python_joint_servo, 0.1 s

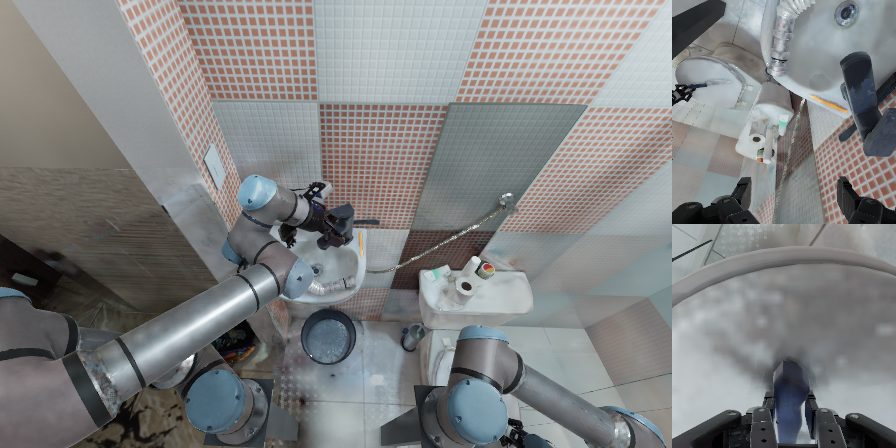R joints -25 16 74 -147 -71 -153, 45 -700 -609, 52 34 -79, -54 84 1, 30. L joints 51 -105 125 -149 -107 21, 420 21 303, 28 -60 -75, 91 42 0, 78. Camera -78 17 940, 63 2 -78, 3 -100 0
right.servo_j([-0.443, 0.277, 1.294, -2.559, -1.245, -2.670])
right.gripper.move(0.030)
left.servo_j([0.890, -1.832, 2.185, -2.592, -1.865, 0.362])
left.gripper.move(0.078)

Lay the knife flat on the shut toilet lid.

right.servo_j([-0.443, 0.278, 1.294, -2.558, -1.245, -2.670])
right.gripper.move(0.006)
